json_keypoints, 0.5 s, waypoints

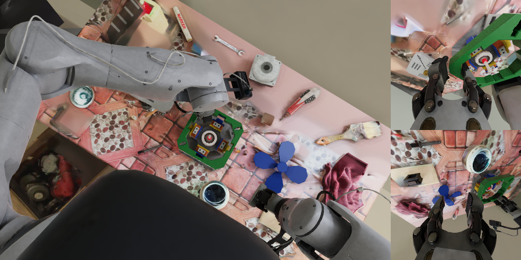R 263 -148 140, 0 29 -96, 0 96 29, 52. L 384 104 81, 1 0 -100, -67 -75 0, 28. Camera 198 8 1078, 13 8 -99, 54 -84 0
{"right": {"points": [263.4, -183.4, 254.9, 263.2, -183.0, 129.6, 263.0, -113.8, 150.7]}, "left": {"points": [383.4, 104.5, 200.8, 368.1, 85.9, 80.8, 400.1, 121.8, 80.8]}}

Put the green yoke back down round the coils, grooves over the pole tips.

{"right": {"points": [263.6, -183.2, 255.0, 263.4, -182.9, 129.6, 263.1, -113.2, 150.9]}, "left": {"points": [382.3, 104.2, 183.9, 376.0, 96.6, 63.9, 389.4, 111.5, 63.9]}}
